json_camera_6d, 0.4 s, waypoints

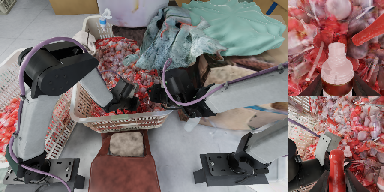R 28 -21 602, -54 -19 82, 82 11 56, 18. L -43 37 751, 41 7 91, 90 15 -42, 29. Camera 912, 3 -56 -82
{"right": {"position": [0.028, -0.021, 0.602], "rotation": [0.196, -0.976, -0.093, 0.820, 0.111, 0.561], "gripper": 0.018}, "left": {"position": [-0.043, 0.037, 0.751], "rotation": [0.166, -0.986, 0.003, 0.895, 0.150, -0.420], "gripper": 0.029}}

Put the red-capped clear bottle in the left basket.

{"right": {"position": [0.028, -0.021, 0.602], "rotation": [0.196, -0.976, -0.093, 0.820, 0.111, 0.561], "gripper": 0.000}, "left": {"position": [-0.050, 0.032, 0.729], "rotation": [0.172, -0.985, 0.008, 0.892, 0.153, -0.426], "gripper": 0.000}}
